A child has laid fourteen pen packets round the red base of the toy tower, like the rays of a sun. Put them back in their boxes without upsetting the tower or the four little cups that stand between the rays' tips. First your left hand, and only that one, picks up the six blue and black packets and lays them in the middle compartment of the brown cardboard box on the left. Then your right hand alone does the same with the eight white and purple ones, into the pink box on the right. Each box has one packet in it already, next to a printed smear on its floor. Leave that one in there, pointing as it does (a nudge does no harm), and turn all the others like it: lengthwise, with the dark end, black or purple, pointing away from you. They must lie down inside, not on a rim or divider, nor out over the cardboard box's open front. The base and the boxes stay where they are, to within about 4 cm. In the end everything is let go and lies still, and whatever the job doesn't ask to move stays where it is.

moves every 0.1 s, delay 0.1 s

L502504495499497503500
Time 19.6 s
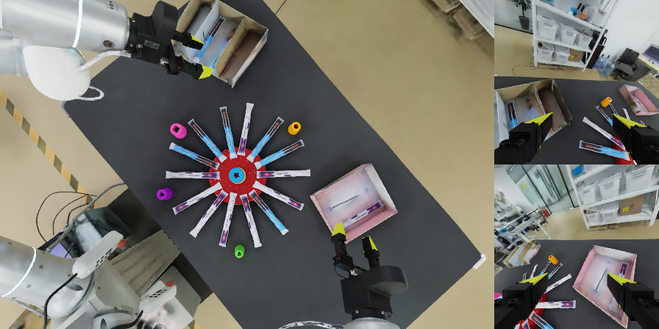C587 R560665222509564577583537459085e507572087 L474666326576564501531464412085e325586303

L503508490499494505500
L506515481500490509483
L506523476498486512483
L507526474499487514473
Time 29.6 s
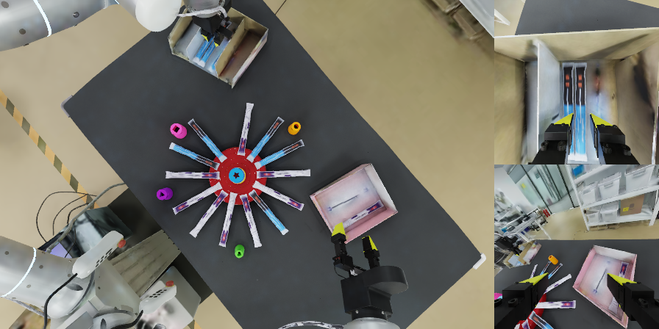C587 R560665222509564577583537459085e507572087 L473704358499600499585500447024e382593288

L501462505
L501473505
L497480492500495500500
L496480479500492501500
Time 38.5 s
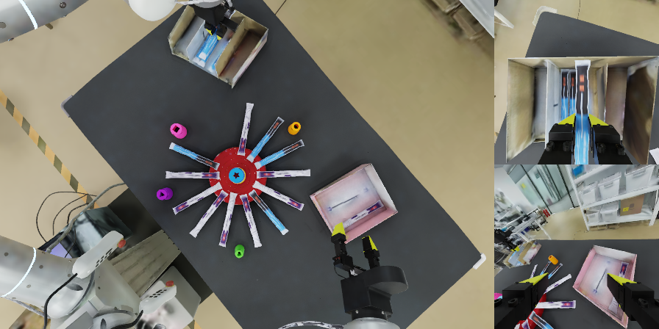C587 R560665222509564577583537459085e507572087 L477694356500600500586500449016e381590286

L500500504
L500500502
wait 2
L500505500
L499510500
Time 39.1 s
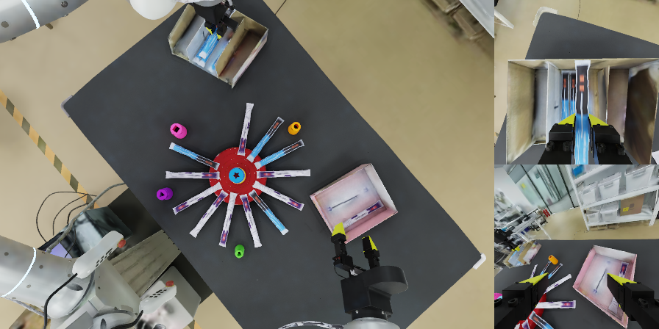C587 R560665222509564577583537459085e507572087 L477694357500600500586500449016e381591287

L498522499
L498532498
L497536497
L497534497
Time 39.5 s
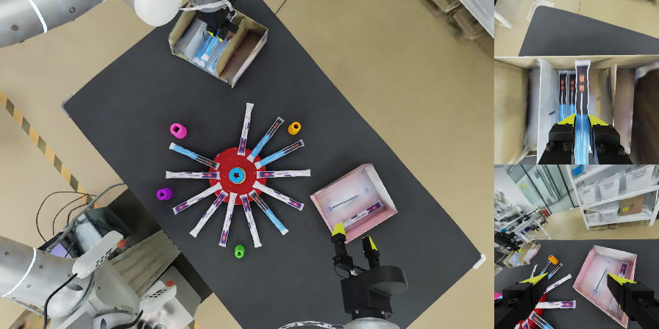C587 R560665222509564577583537459085e507572087 L477703357501600500586499449016e382594288

L498524498
L499517498
L500509499500500500514
L500504499500500500507
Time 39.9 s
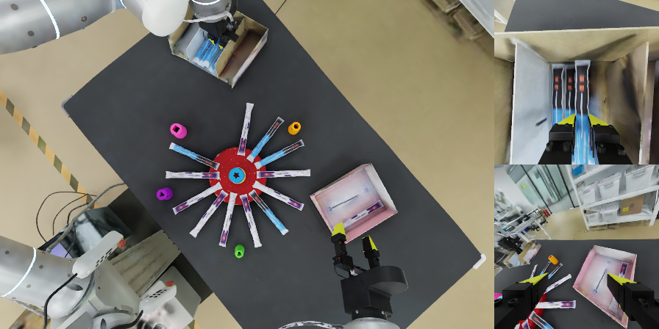C587 R560665222509564577583537459085e507572087 L477710357501600500586499449017e383597290

L499500500500500500505
L499497500
L499486500
L499475500
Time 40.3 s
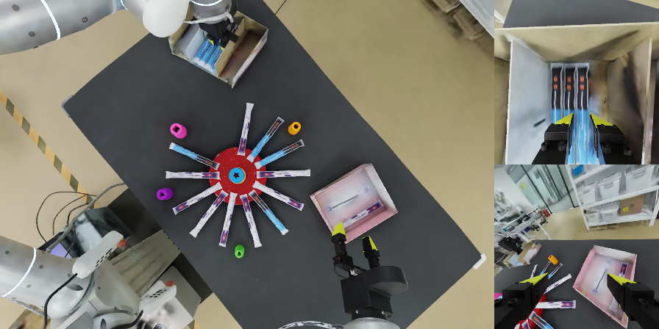C587 R560665222509564577583537459085e507572087 L477709356500600499586500449024e383596289

L501462502
L501454503
L501462505
L501473505
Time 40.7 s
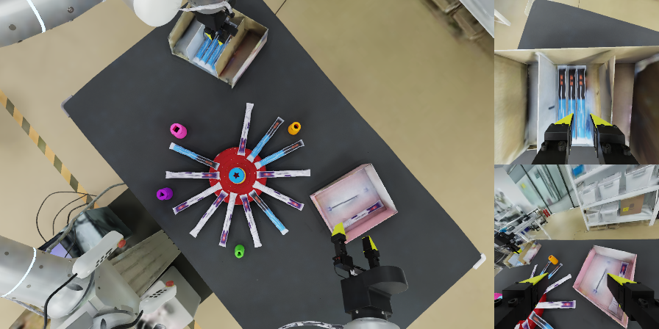C587 R560665222509564577583537459085e507572087 L477695356501600499586499448024e381592287

L504480493
L509480482500500501500
L515482473499502501500
L518487470
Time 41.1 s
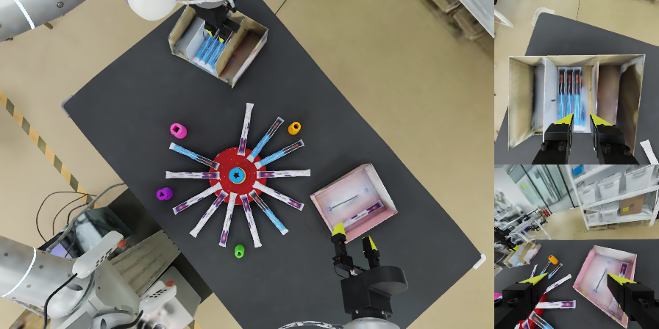C587 R560665222509564577583537459085e507572087 L480688350500600499586500448024e381588284

L518494467499502501507
L517498465498502501507
L518501465498502501509
L517501465498502502506
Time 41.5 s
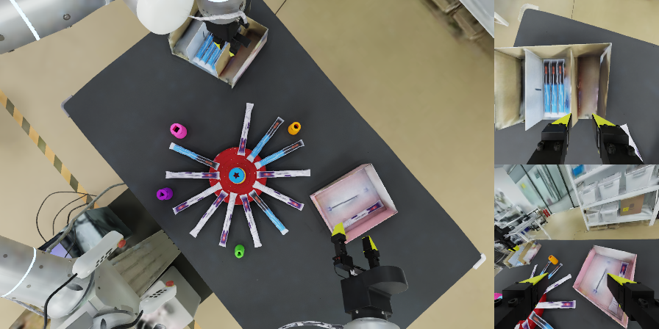C587 R560665222509564577583537459085e507572087 L486687338499600497585499447031e384587280

L518501465498502502500
L519500466
L519501466499502500500
L518502465498502501500
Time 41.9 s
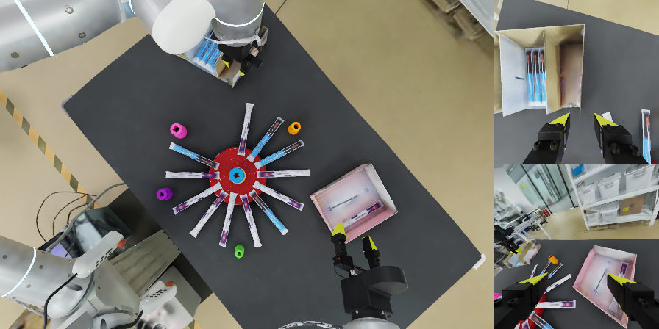C587 R560665222509564577583537459085e507572087 L493687326497600495584500445034e388587276

L518506465498502502500
L519508467499502501500
L519508467499502501500
L518509467498502501500
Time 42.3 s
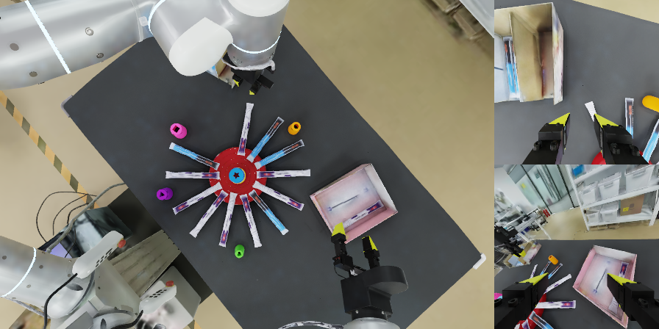C587 R560665222509564577583537459085e507572087 L499690313495600492583500444034e392589273

L518510467498502501500
L518510467498502501500
L517510467
L518510468499502501500
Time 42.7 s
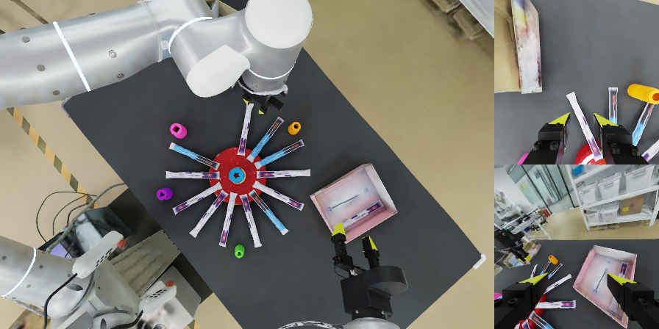C587 R560665222509564577583537459085e507572087 L506694301493599490582500442034e397592270

L511506479
L510506482499502501500
L510506483
L509506486
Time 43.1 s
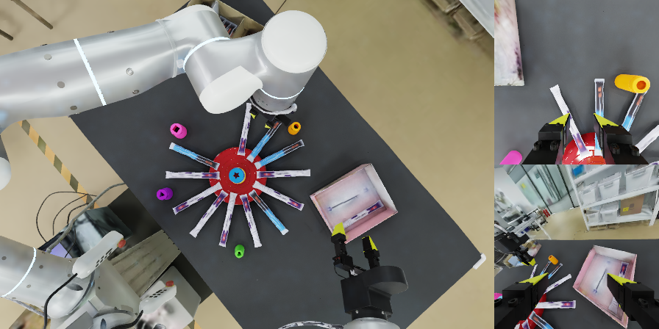C587 R560665222509564577583537459085e507572087 L510696293492599489580500441034e400595267

L507507487499501501500
L506505489
L507504490
L505505491
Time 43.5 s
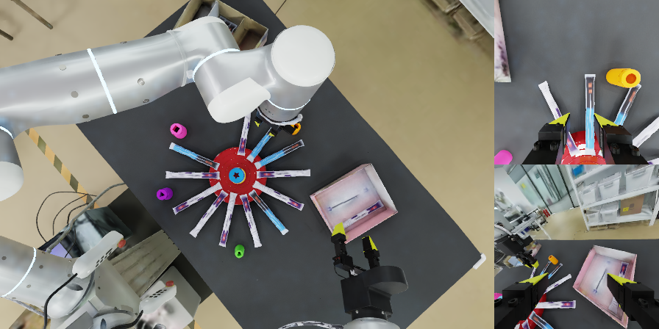C587 R560665222509564577583537459085e507572087 L512699289490599488580500440034e403597266

L504504493
L503503494
L503503495
L503503495
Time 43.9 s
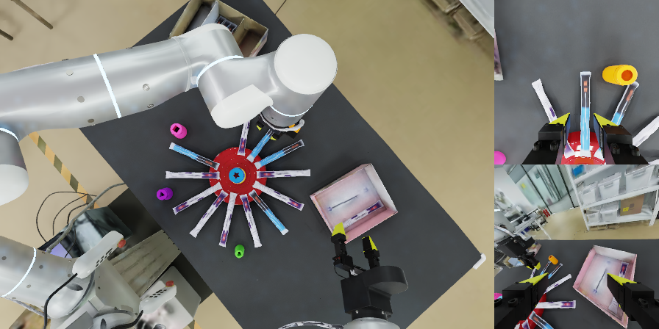C587 R560665222509564577583537459085e507572087 L513700287491599488580500440034e404598265

L502503495
L502502495
L502502496
L501502497
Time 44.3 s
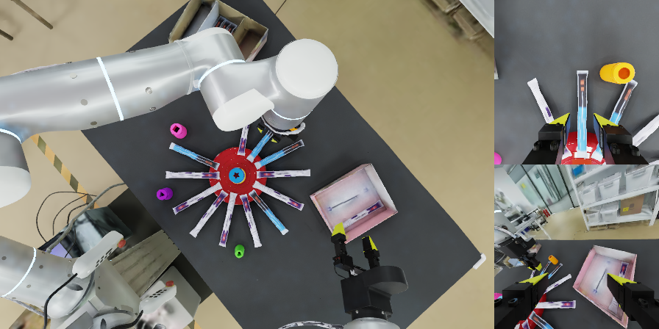C587 R560665222509564577583537459085e507572087 L514701285491599488580500440034e404598264

hold
hold
hold
L499507499
L498515498
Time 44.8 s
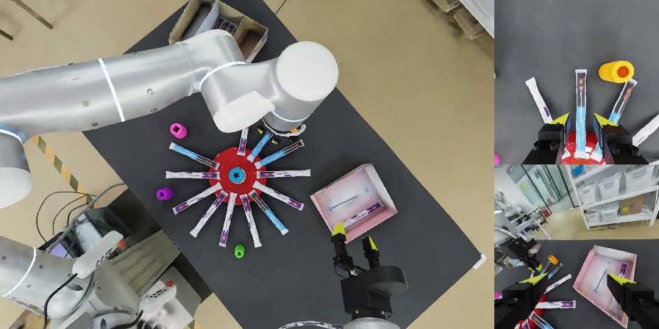C587 R560665222509564577583537459085e507572087 L514702285491599488580500440034e405599264

L495523496
L493527496
L494521496
L496515497
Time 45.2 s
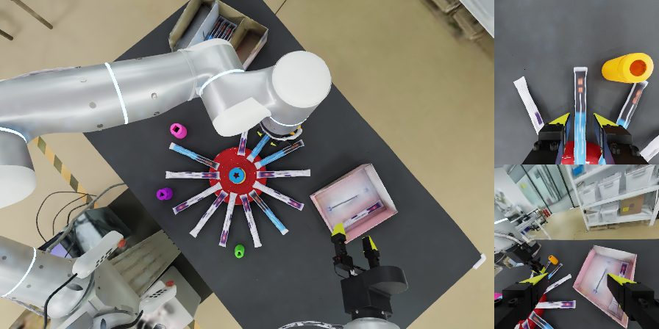C587 R560665222509564577583537459085e507572087 L513710284491599488580500440034e405600265

L498507499500500500492
L499504500500500500492
L498502500499500501468
L499500501500500501472
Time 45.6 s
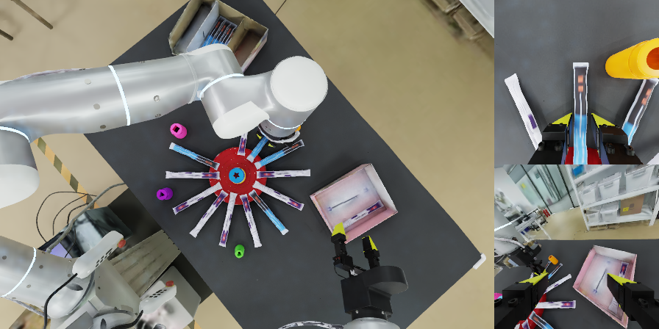C587 R560665222509564577583537459085e507572087 L512712283490599487580500440017e405601265

L500498501500500500484
L500496501500500500484
L500485501500500500484
L500475501
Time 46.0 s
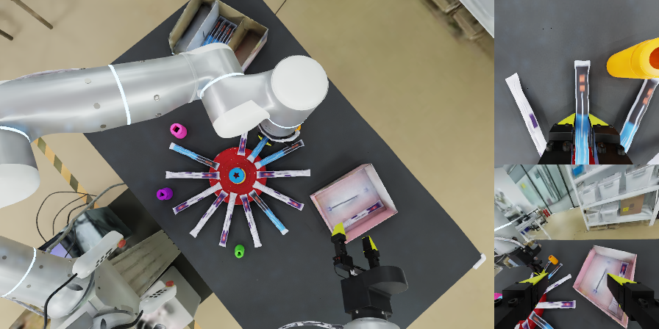C587 R560665222509564577583537459085e507572087 L512711283490599487580501440016e405600265

L498464511
L493459520501499498490
L490463527502498498490
L487468529502498499490
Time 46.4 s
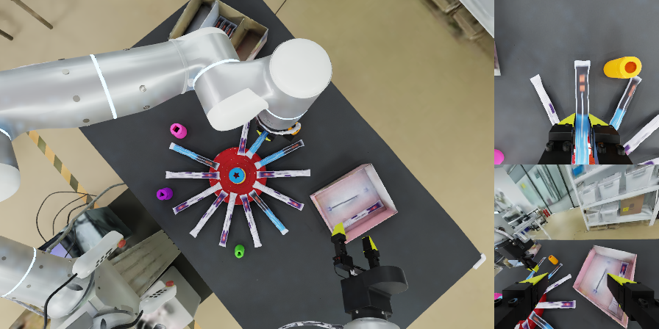C587 R560665222509564577583537459085e507572087 L510697288492599488580500441016e401594266

L485476529502499499490
L484480531502499499490
L482485533502498499490
L482490534
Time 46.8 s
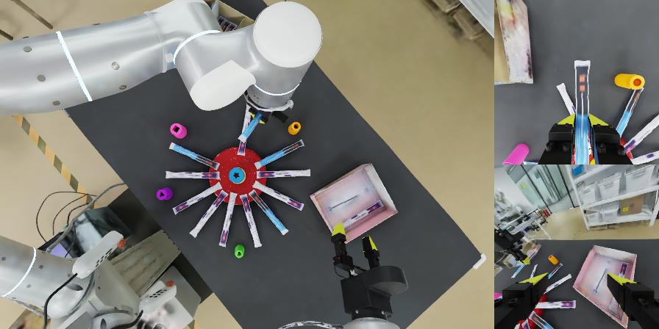C587 R560665222509564577583537459085e507572087 L505689299493599490581500442016e395589269

L481496535501498499490
L480500536
L479501536502498500490
L480501536502498499490
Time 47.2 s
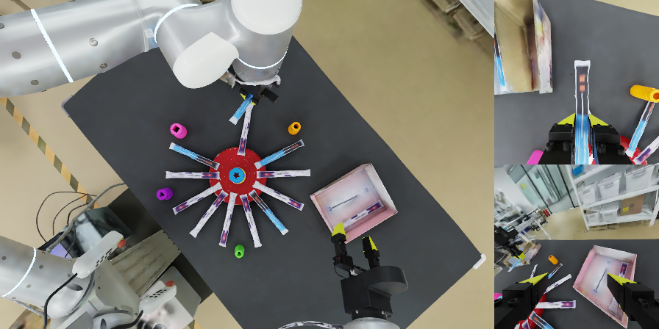C587 R560665222509564577583537459085e507572087 L499688311495600492582500443016e390587273

L480502534501498499490
L479502535501497500490
L479503536502498500490
L480502535502498499490
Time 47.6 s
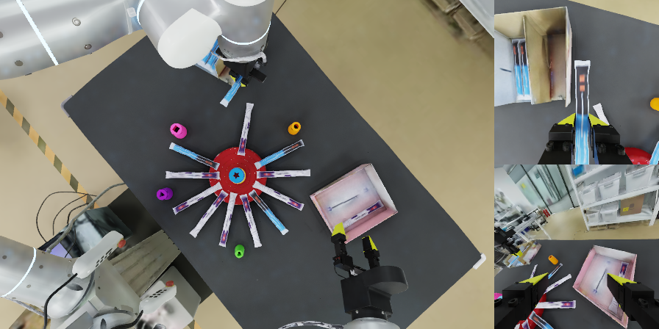C587 R560665222509564577583537459085e507572087 L492689324496600494583500444016e386587277

L480502535
L479502535501498500490
L480502536502498499490
L481501536502498499490
